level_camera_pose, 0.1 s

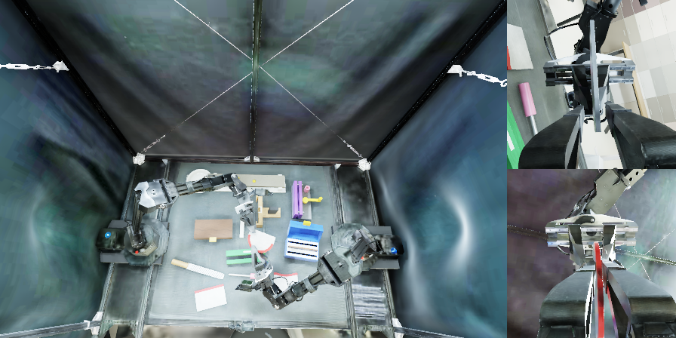R 18 1047 177, -46 -23 86, -23 -90 -36, 4. L 17 1024 240, 44 23 -87, -22 -91 -35, 18. Camera 1239, 1 90 44, 100 -2 0
R504762294454477586477410464004 L504756310544523413478409465018

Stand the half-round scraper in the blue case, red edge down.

R504762294454477586477410464000 L504756310544523413478409465000
